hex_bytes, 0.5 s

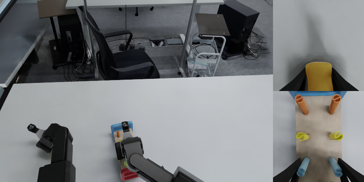R -28 826 430, -10 91 39, 97 0 24, 60. L -415 890 487, -45 88 17, 37 1 93, 41. Camera 910, 1 73 69, 100 -1 0

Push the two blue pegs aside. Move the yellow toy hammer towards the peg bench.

84682975A8867DB673CE67348F36A563080DB00FFF
